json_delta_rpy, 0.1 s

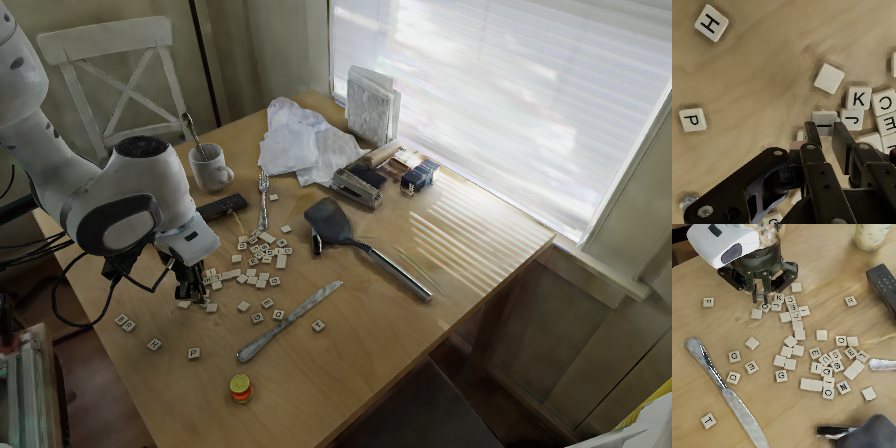R 358 209 39, -1 0 -100, 41 91 -1, 17. Camera 352 -373 732, 33 63 -70, 88 -48 -1

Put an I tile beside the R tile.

{"arm": {"position": {"x": -12.8, "y": -0.6, "z": -0.1}, "rotation": {"roll": -0.1, "pitch": 0.0, "yaw": -3.5}, "grip": 0.00}}
